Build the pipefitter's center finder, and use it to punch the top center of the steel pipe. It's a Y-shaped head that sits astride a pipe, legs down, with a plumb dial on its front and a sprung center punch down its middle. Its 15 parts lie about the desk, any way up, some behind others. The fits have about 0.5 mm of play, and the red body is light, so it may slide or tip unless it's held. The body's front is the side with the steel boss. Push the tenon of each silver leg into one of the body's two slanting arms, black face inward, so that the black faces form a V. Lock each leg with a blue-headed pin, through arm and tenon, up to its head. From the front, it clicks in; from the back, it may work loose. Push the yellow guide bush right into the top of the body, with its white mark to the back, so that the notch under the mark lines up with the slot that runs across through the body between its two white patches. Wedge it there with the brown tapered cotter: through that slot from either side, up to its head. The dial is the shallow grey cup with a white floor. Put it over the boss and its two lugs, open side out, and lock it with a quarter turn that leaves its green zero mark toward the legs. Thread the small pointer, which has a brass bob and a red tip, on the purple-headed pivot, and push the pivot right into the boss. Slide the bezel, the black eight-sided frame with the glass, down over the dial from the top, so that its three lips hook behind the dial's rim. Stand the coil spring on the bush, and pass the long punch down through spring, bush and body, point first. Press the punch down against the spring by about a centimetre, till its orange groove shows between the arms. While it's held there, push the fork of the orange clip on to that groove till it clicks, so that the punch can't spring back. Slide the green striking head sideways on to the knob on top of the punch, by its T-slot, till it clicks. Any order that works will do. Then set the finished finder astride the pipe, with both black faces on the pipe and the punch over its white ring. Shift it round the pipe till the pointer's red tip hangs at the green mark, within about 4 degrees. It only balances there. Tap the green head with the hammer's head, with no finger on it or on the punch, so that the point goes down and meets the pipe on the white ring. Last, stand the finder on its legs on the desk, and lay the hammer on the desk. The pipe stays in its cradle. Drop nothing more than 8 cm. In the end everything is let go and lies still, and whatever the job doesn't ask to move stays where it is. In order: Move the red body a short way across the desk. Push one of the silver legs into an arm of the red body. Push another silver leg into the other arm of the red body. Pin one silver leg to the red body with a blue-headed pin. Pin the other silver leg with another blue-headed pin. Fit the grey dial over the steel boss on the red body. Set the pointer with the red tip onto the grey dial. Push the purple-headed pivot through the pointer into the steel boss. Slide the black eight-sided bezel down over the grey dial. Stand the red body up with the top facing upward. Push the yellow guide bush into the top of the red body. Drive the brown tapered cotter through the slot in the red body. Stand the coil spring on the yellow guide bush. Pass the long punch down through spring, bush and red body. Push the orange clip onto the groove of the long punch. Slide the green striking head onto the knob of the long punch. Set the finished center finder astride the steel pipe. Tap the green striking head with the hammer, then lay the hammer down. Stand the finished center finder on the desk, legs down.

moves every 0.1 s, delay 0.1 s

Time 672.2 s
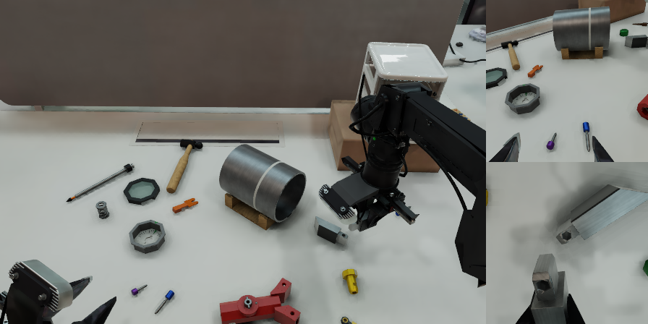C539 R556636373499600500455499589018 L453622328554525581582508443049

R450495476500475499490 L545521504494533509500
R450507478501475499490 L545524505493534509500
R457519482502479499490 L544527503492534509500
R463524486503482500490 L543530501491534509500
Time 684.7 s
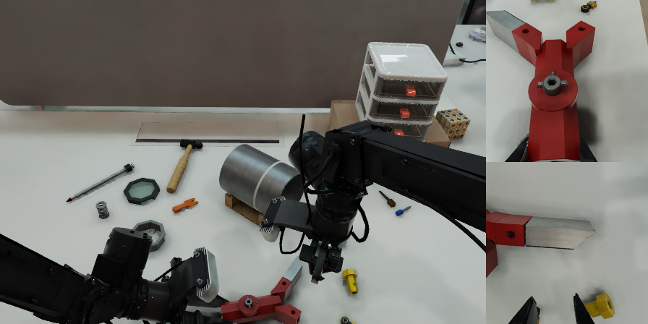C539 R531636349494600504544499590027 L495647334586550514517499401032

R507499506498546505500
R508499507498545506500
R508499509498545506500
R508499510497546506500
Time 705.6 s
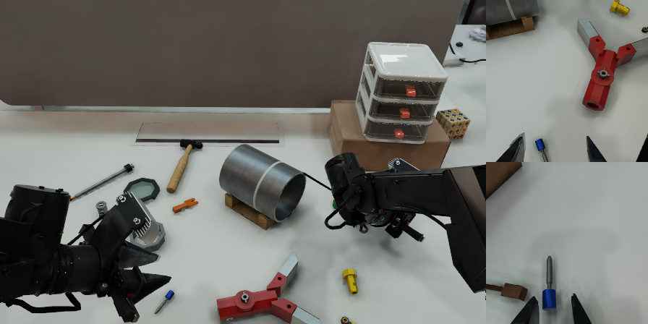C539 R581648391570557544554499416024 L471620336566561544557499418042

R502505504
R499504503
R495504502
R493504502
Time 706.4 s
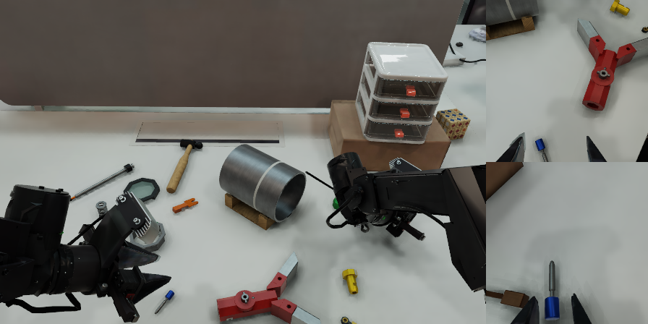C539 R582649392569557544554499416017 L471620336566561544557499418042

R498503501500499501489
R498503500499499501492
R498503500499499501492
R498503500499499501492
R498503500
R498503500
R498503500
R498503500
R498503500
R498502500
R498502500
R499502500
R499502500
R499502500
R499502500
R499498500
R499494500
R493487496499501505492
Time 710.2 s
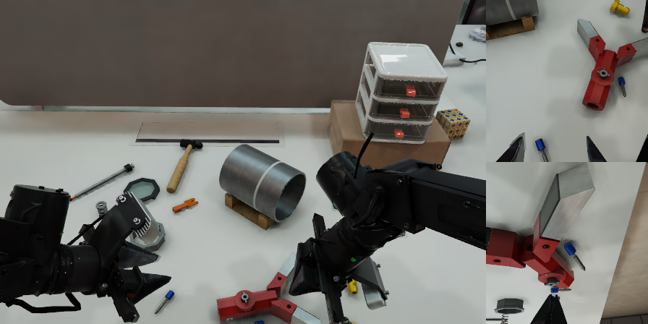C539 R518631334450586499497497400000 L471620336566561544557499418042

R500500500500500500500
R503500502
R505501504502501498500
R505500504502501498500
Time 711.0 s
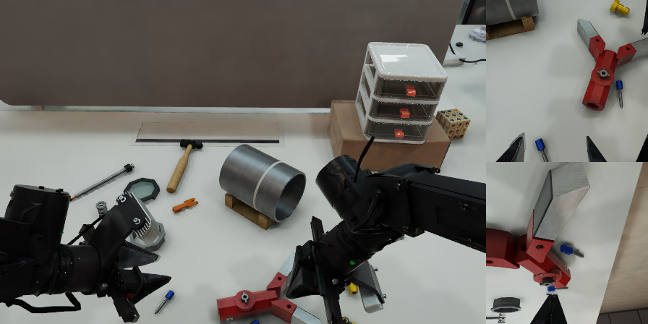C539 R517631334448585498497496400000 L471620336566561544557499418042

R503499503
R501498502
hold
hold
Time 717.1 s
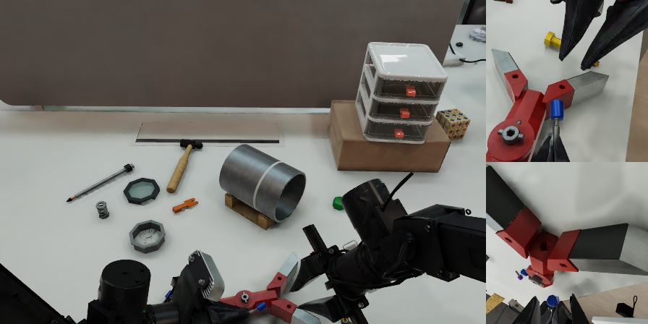C539 R520635334439578514545548425022 L502637330591529529535481408004

R499495502533468504500 L506462499492523476497
R499493501532468504500 L503470497494519482497
R500492500532467504500 L501477496496515487497
R499490499533467504500 L501486496498509493497
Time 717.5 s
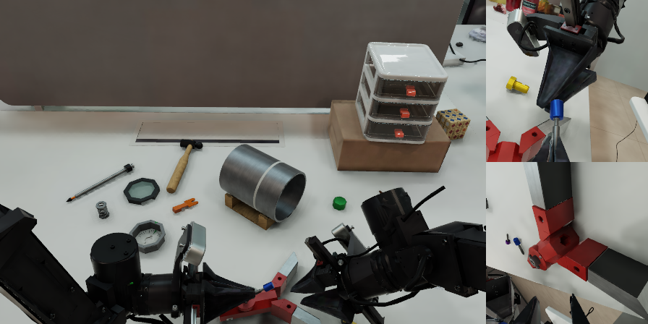C539 R521634335429569516563572470022 L504626331600505505506465406004

R499489498533467504500 L502492496500505496497
R499489498532467504500 L502495498
R500487498531467504500 L501496500
R500484497531468505500 L501496500
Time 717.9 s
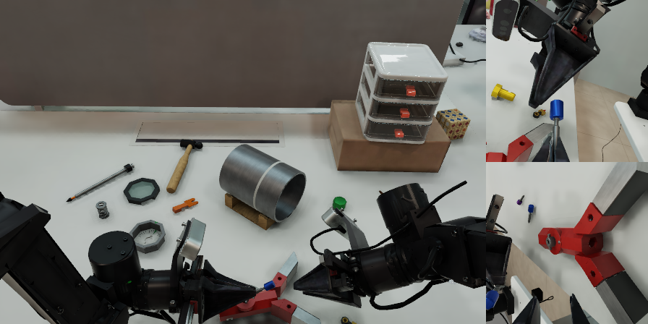C539 R522630335420559511560576525022 L504624330600501499500463407004

R500483495530469505500 L501496500
R500483494529470505500 L501496500
R500482494528470505500 L501497500
R500481494526471505500 L500498500
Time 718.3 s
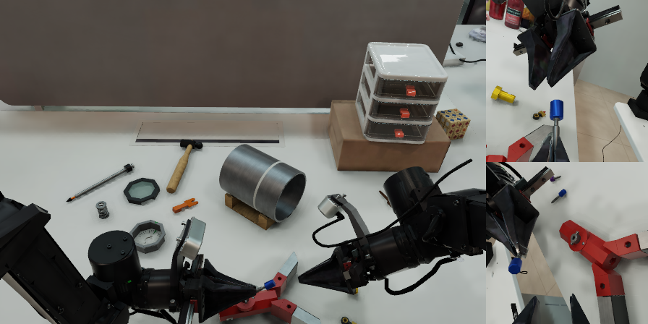C539 R522623335415553501538560570022 L504624330600500499499464407004

R500480493525472505500
R500482493520478505500
R500485494515483505500
R498492495507490504500
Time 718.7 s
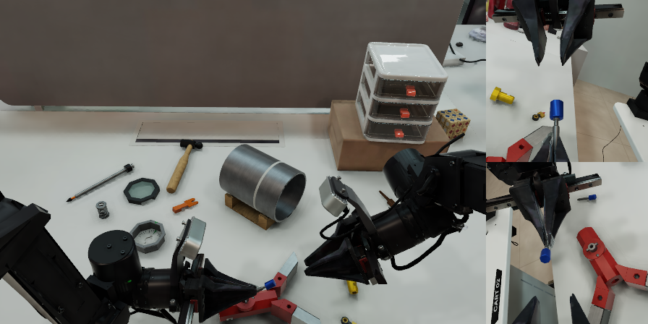C539 R523617335415551489510537593022 L504624330600500499499464407004

R496496495502495503500
R497498496499498503500
R497498497499499503500
R497498498499500503500
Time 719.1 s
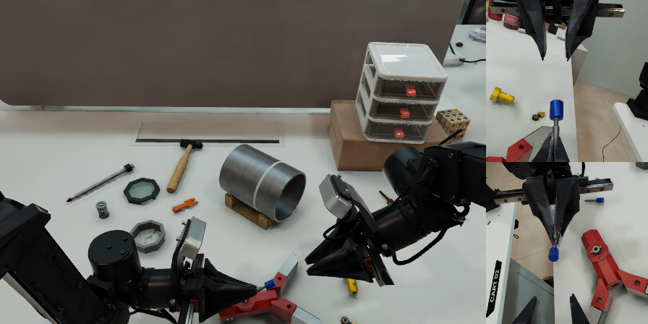C539 R523616334415551487504532595022 L504624330600500499499464407004

R497498498498500503500
R497498498498499503500
R497497498498499503500
R498498499
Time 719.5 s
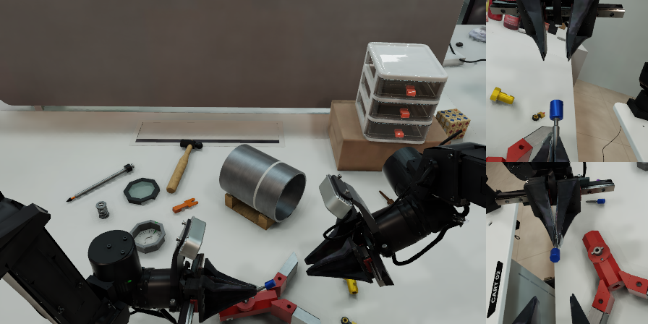C539 R523615334414550486504533594022 L504624330600500499499464407004

hold
hold
hold
hold
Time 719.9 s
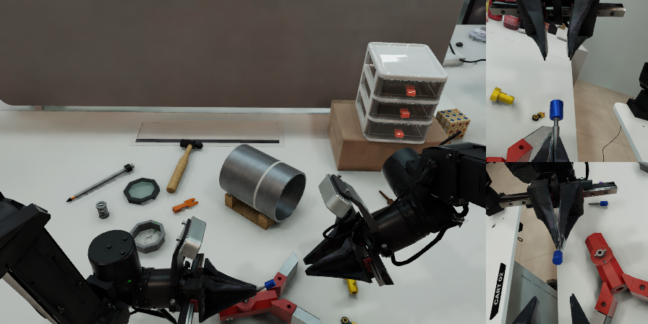C539 R523615334414548486503533594022 L504623330600500499499464407004

hold
R490505498
R480510497
R477512497499500501500
R479510499
R483508500
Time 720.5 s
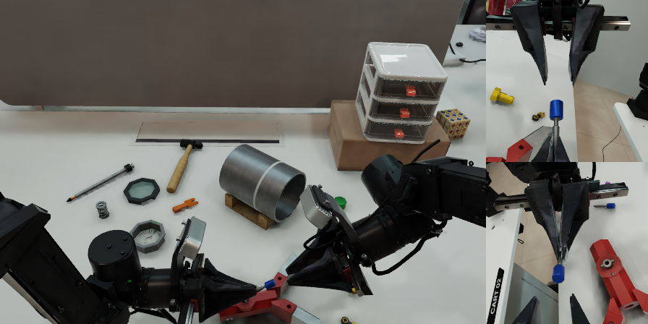C539 R516619332414548484501534594022 L504623330600500499499464407004

R485507500
R490505500
R493504500
R497502502
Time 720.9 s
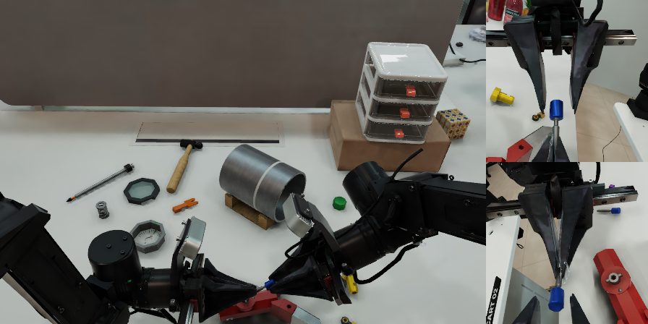C539 R510622331413546483501535594022 L504623330600500499499464407004

R499501502
R502502503
R504501504
R504501504
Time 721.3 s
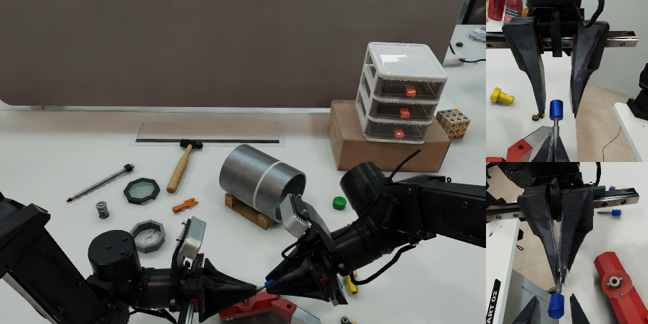C539 R510622331413546483501535594022 L504623330600500499499464407004

R502502503
R502503502501502499477
R502502502501502499477
R502502502501501499490
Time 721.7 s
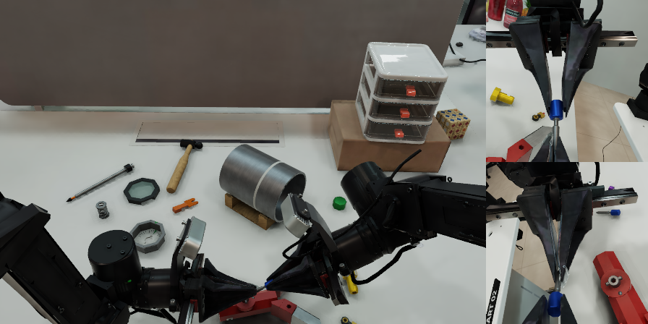C539 R510622331413546484501535594010 L504624330600500499499464407004

R501501502501501498491
R501501502501501498491
R501501502501501498492
R501501502
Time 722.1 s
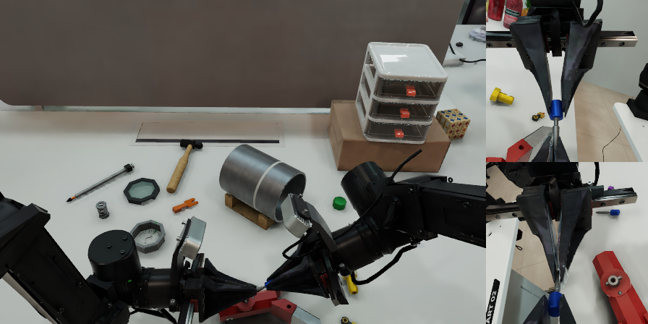C539 R510622331413546484502535594009 L504623330600500499499464407004

R501502502
R501502501
R501501501
R501502501
R501502501
R501502501
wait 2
L500500500500500500514
L500500500500500500512
L500500499500500500508
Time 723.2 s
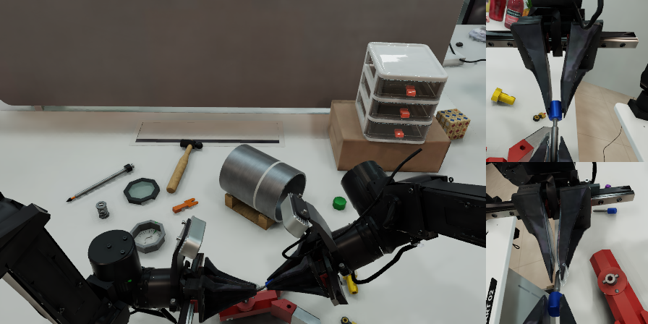C539 R511623332414549486504533594009 L504623330600500499499464407011

R496495496498498504491
R496494496498498504491
R497495496498498504491
R498497497498502496491 L497500502
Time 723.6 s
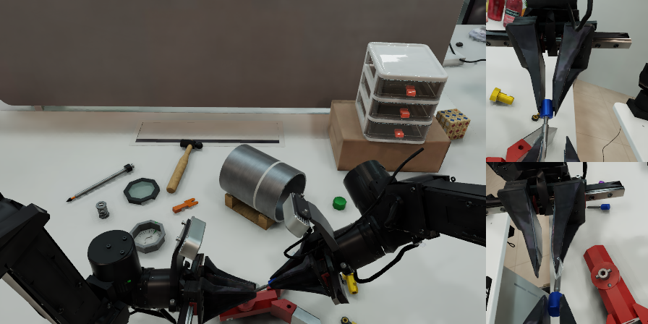C539 R511623332414550487505534594009 L504623330600500499499464407015

R498499498497505489491 L493500503
R503503502496512476491 L487500502
R507506506494517468491 L482500500
R512508507493520463491 L478503501501498503500
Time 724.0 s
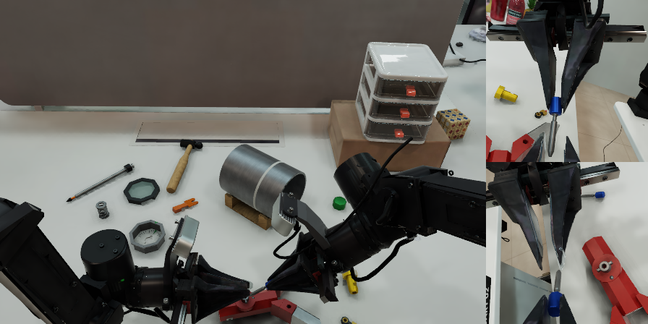C539 R510623332424564491518535592009 L501623330600500500499464407015

R515508506492521462491 L476507503501495505500
R518509505493522462491 L477513506501491509500
R519510503493522462491 L480516507501488513500
R519509503495521464491 L480516508502484518500
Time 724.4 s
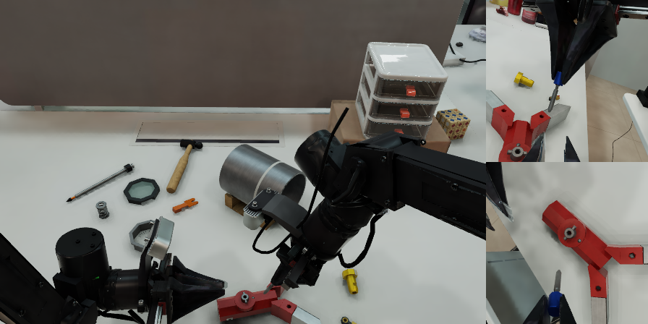C539 R513624334459591499552524582009 L492625332599507508510465407015

R519508503496519466491 L478517509501482522500
R517512502498514474491 L476512509501480526500
R514517501499510482491 L473507508500478528500
R510514503500506490491 L470496506500478529500
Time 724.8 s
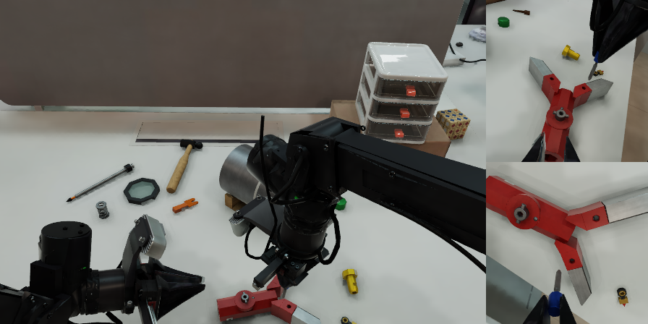C539 R517628335494600499572505569009 L483627335589533533541476412015

R507509506502504495491 L469487505500478529500
R506504505502502498491 L473485502500482524500
R505502504 L476488499499486519500
R504500503 L485497498498492511500
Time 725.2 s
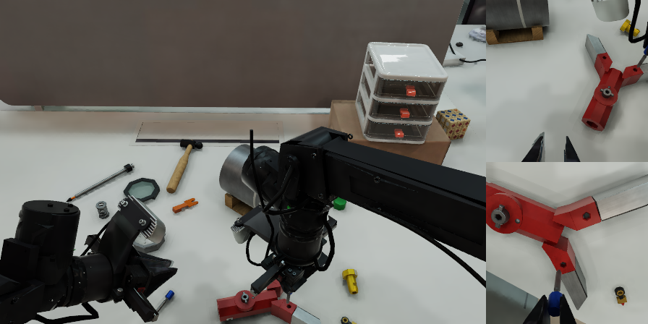C539 R518631335499600499574502567009 L474620337563556554567496426015

R504500502 L492501500498496505500
R504500502 L497503500
R504500502
R503500502
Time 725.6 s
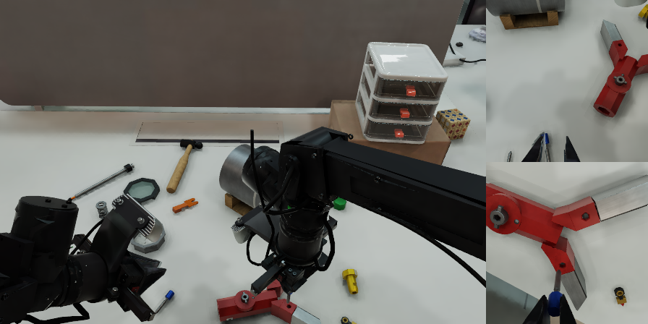C539 R518631335499600499574502567009 L471620336556561556571499430015

R502500501
hold
hold
hold
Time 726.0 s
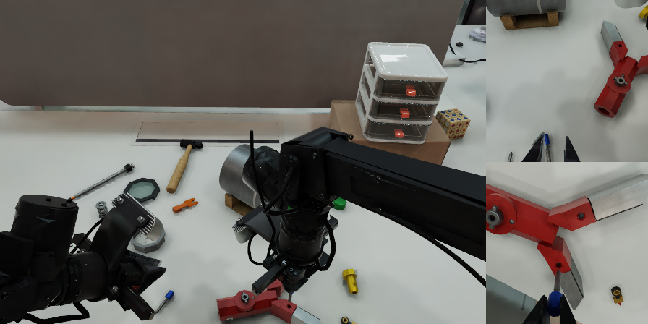C539 R519631335500600500575500567009 L471620337556561556571499430015

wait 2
R500501500
R500503500
R500504500
R499503499
R499502499
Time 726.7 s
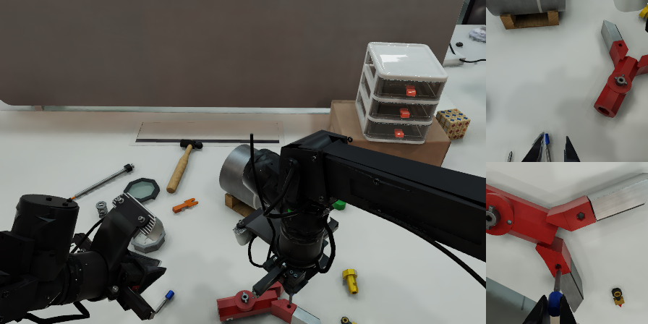C539 R519632335500600500575500566009 L471620337556562556571499430015

R499501500499500501491
hold
hold
hold
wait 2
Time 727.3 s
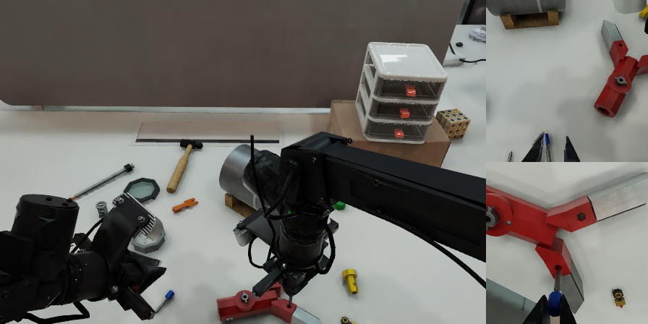C539 R519633335500600499575501566009 L471620337556562556571499430015

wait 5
R500503500
R500505500
R500506500
R500506500
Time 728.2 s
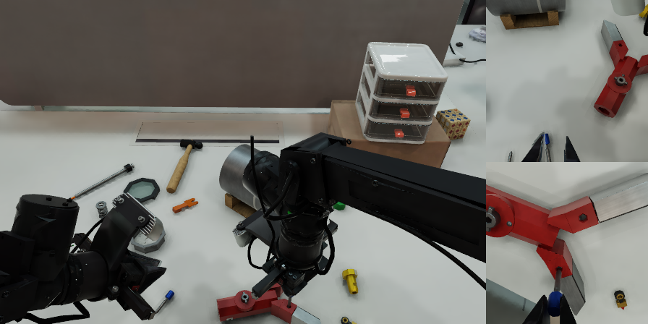C539 R519633335500600499575501566009 L471620337556562556571499430015

R500507500
R500508500
R500509501
R500509501
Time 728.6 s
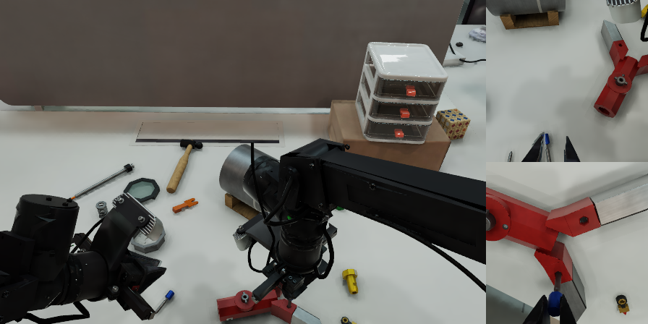C539 R519636335499600499575501566009 L471620337556562556571499430015

R500509501
R500509501
R500509501
R500508501
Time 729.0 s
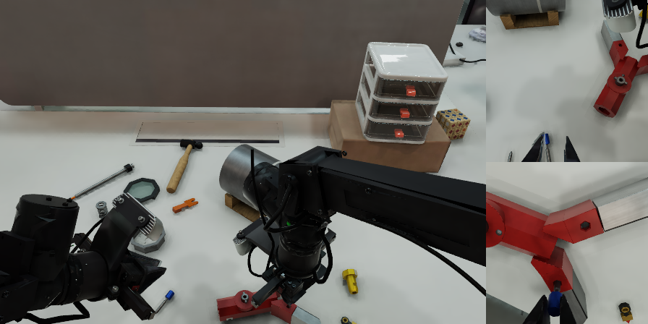C539 R519638335499600499575501566009 L471620337556562556571499430015

R500508501
R500509501
R500509501
R500509501500500499491
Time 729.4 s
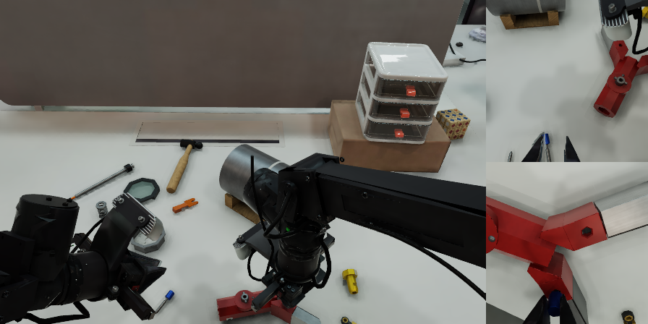C539 R519641335499600498575502566009 L471620337556562556571499430015

R500506501
R501506501
R501506501
R500506501
R500506501
R501506501
R501506501
R501506501
R501503500
R501500500
R501500500500500499514
R501501500500500499511
R501501500500500500508
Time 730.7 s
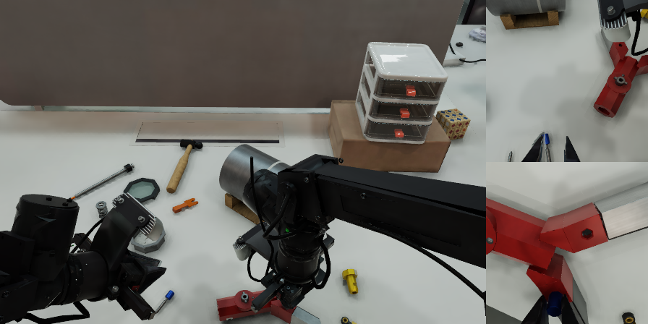C539 R519641335500600498575502566015 L471620337556562556571499430015

hold
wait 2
R501497500 L501504502495499504508
R501494500 L503507505490498507508
R501487500 L502514507482496514505
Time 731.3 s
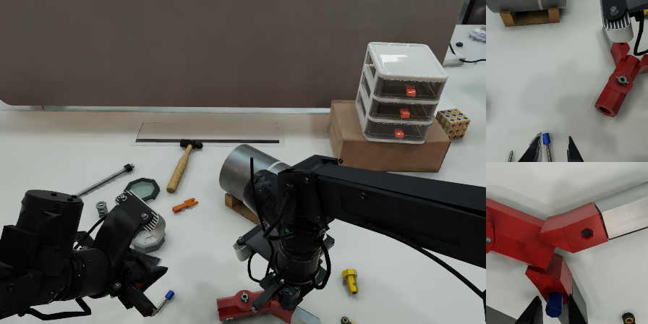C539 R519641335500600498575502566019 L471620338554565554572499430020

R500480500 L500520509476494519500
R504475501505497507500 L497523507473492522500
R508474501510494513500 L495523504472492522500
R512476504515491520500 L495522502471492523500
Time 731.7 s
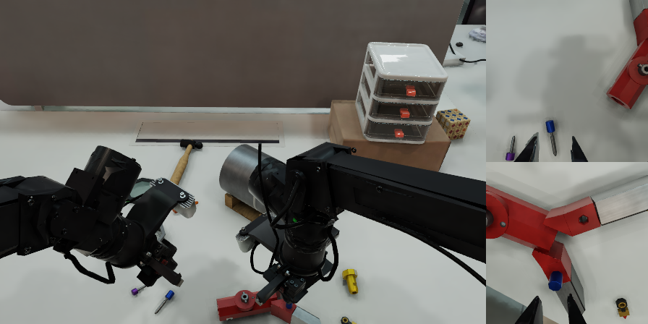C539 R520635335495600501573503568019 L473626343533588534576497435023

R512479505518489524500 L494521501471492523500
R512480505522487526500 L493520499472493523500
R511480506524485528500 L492519497473493523500
R511479505526484528500 L493514495479494518500
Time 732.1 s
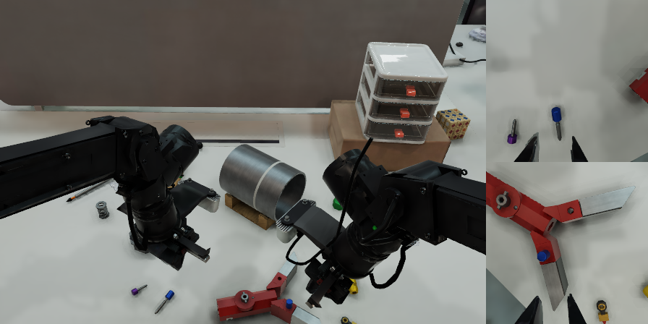C539 R528628335464591519563509577019 L473633348505600503582498443023

R512477504527484528500 L493509493484496514500
R509479503523486523500 L493502494491497508500
R505481502519488518500 L493500494495498504500
R499487500512492510500 L495499495498498502500
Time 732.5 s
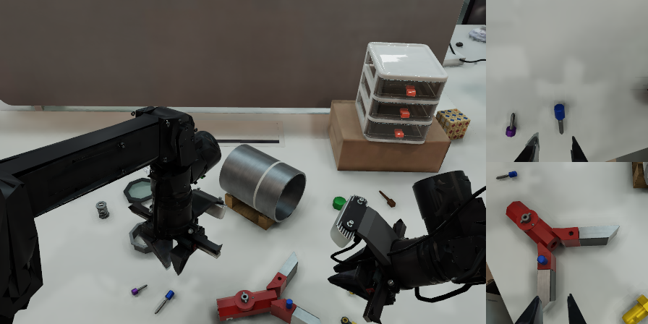C539 R534623336434567534549504587019 L472637348492599487585500447023

R495492499506495504500 L497499496
R495495500503498502500 L497499496
R496496500 L496499496
R497497500 L496499496
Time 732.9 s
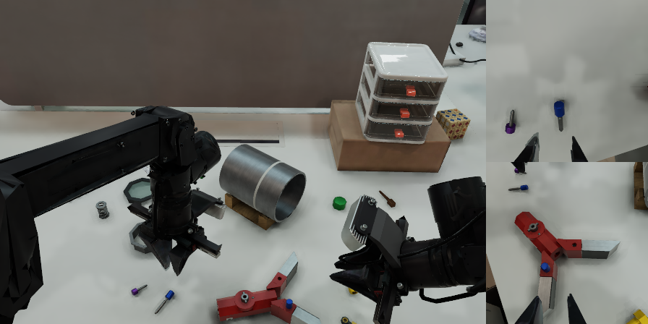C539 R534621336429561535544500590019 L472637348492599486585500447023

R498497500 L497499497
R498497500 L498499498
R498497500
R498498500
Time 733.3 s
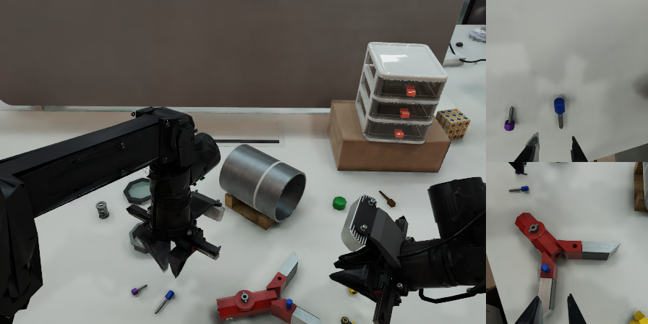C539 R533620336429561535544500590019 L471637347491598485585500448023

hold
hold
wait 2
L499510499
L498520498
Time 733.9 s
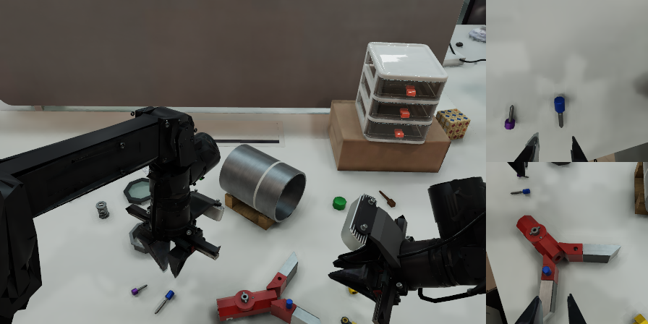C539 R533620336428560535544500590019 L471637347490598485585500448023

L499524498
L500522500
L500519501
L500517501
